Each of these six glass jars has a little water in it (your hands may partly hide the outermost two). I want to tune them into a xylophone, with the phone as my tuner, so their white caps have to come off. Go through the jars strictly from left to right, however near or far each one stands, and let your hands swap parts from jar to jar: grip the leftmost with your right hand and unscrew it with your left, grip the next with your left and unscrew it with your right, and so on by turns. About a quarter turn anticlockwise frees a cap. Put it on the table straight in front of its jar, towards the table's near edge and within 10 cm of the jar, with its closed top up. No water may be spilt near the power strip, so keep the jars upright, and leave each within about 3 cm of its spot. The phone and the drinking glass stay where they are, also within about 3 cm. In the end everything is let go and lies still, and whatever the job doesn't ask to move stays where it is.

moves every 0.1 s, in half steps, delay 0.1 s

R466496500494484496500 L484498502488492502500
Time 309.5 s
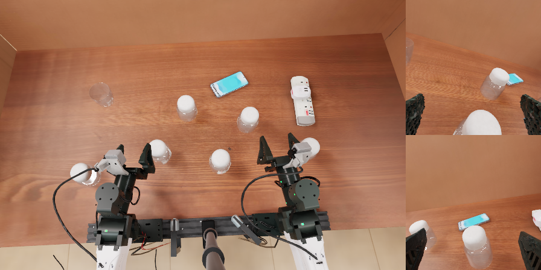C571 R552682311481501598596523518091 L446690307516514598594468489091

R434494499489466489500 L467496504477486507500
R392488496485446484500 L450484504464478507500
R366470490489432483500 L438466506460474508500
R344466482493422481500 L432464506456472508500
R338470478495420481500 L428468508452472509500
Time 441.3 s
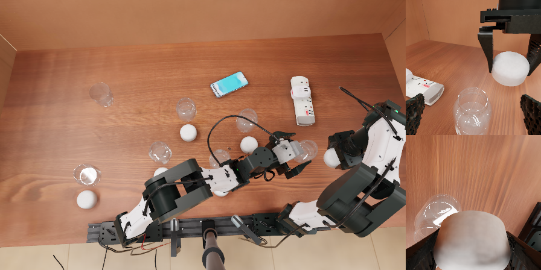C571 R602705295491599494508495400061 L576697305592514536536501407091

R472552455506602504490 L489470489503496490500
R467558457507602508490 L491472486503496490500
R461564459509602512490 L494476483501496491500
R458568462507600514490 L494476483501496491500
R452568482513590518490 L492474484501496491500
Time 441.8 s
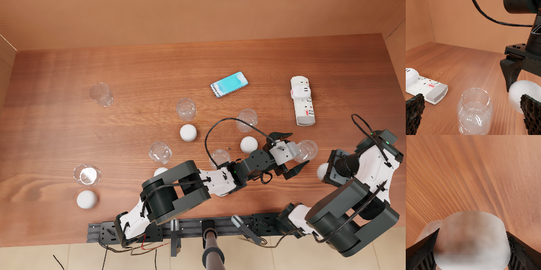C571 R598718287488599506448499415061 L574696304591511540540501408091

R451564499521582522490 L493474486501496491500
R450558515524566525490 L493474486501496491500
R449554523525552527490 L494476485501496491500
R456544521519534523490 L494476485501498491500
R461538510511522519490 L495476487502498493500
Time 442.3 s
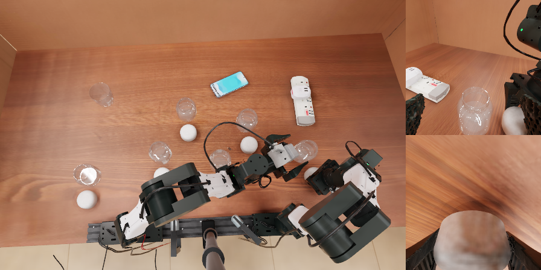C571 R592730289485595526420503440061 L572695303590509543543501410091

R472524504507512512490 L502478489502500493500
R481512501503506507490 L509476490504502492500
R485506499502502506490 L509478490502504493500
R487506499 L509478490502504495500
R487506499 L509478490502504495500
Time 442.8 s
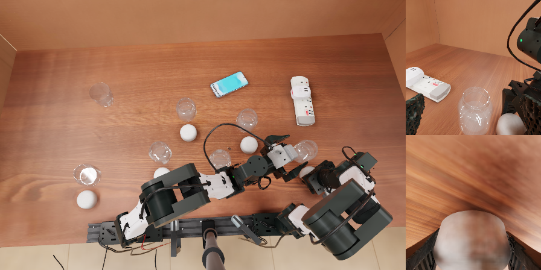C571 R591732290482594528417502444061 L572695303589509544544501410091

R489506498 L509480490502502495500
R489506498 L509478490502502493500
R489504498 L509478490502504493500
R489504498 L509480490502504495500
R489504498 L509480490502504495500
R489504498 L509478490502504493500
R489504498 L509478490502502493500
R489504498 L509480490502502495500
R492504496 L509480490502504495500
R495502498 L509478490502504493500
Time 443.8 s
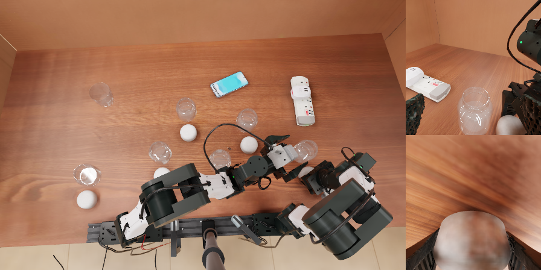C571 R590732290481594529417501444061 L572695303589509544544501410091

R495502498 L509478490502504493500
R495502498 L508480493502502495500
R495502498 L507480491502502495500
R495502498 L507478491502504495500
R495502498 L509478490502504493500
R495502498 L509478490502504493500
R497502497 L508480493502502493500
R497502497 L508480493502502495500
R497502497 L507480491502504495500
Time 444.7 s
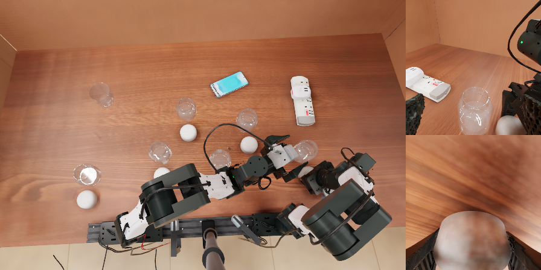C571 R590732290481594530417501444061 L572695303589509544544501410091

R497502497 L509478490502504495500
R499502496 L509480490502504493500
R499502496 L507478491502502493500
R503496501500500500525 L509474490504504492500
R506490504501500497525 L511470489504504492500
R508488504501500497516 L511470489504504492500
R510486505 L511470489504504492500
R512456504503500497500 L506466500505502492500
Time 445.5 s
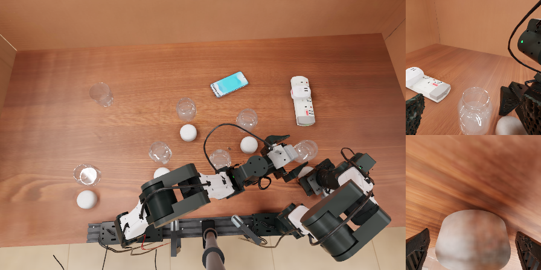C571 R589732290482594530417501444085 L572695303589509544544501410091

R519426506504500494500 L500460511507500491500
R533382507507514491500 L490472519506496493500
R539354502507528491500 L481482524506492498500
R527348503507522489500 L477484530506488498500
R518354508507512489500 L477486530504488499500
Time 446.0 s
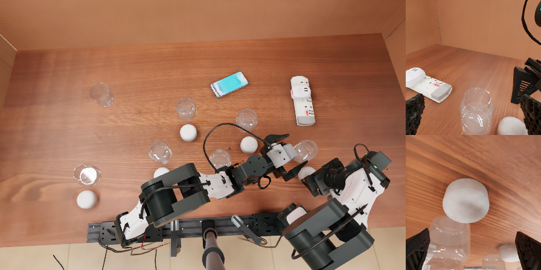C571 R589710287482594530412499452085 L571695305588509546546501411091

R510396515503490490500 L484500525504490499500
R507432523501472491500 L487514522503490501500
R503470518500476496500 L496498512502496499500
R504490509499486498500 L501484504500500496500
R506494504500494496500 L503484501
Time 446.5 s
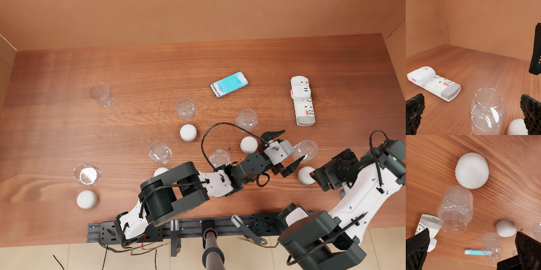C571 R589698289481594530415500447085 L569695307586508550550502413091

R506494504500494496500 L503484501
R504492505500494496500 L503484503
R503492503501494497500 L503484503
R505492502 L501484504
R506492504 L501484504
R506492504 L501484504
R506492504 L501484504
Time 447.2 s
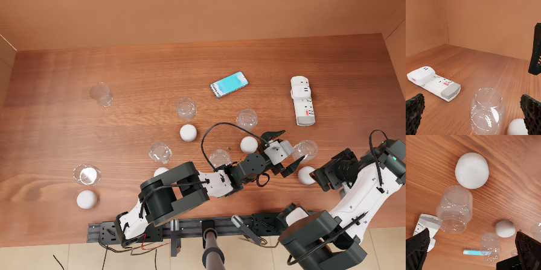C571 R589698290481594530416500446085 L569695307586508550550502413091

R506492504 L501484504
R506492504 L501484504
R506492504 L501486504
R506492504 L501486504
R503494503 L503486501
L503486501
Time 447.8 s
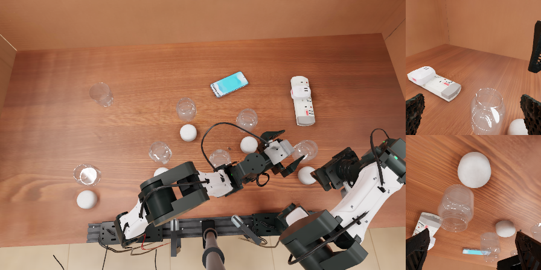C571 R590697290482594530417501445085 L569695308586508550550501413091

L503486501
L503486501
L503486501
L503486501
L503488501
L502490499
L502494499
